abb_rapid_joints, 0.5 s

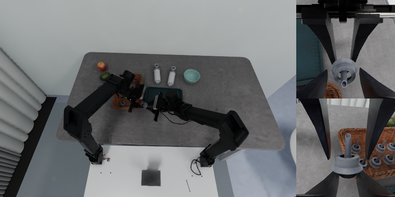R joints 40 87 46 12 -30 -26, 270 33 155, 24 87 -43, 97 -20 15, 21. L joints -29 92 80 -59 33 72, 271 56 182, -2 -60 -80, -97 21 -14, 40. Camera -185 22 953, 54 0 -84, 2 -100 1
T_ROB_R: MoveAbsJ [40.5,87.3,46.3,11.8,-29.6,-26.5], vmax, fine, tool0;
T_ROB_R: g_MoveTo 20.7;
T_ROB_L: MoveAbsJ [-28.7,92.1,80.5,-58.8,32.5,71.6], vmax, fine, tool0;
T_ROB_L: g_MoveTo 40.4;

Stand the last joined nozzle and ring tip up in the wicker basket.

T_ROB_R: g_MoveTo 0.0;
T_ROB_L: MoveAbsJ [-30.0,91.4,83.7,-62.8,27.8,70.6], vmax, fine, tool0;
T_ROB_L: g_MoveTo 39.8;
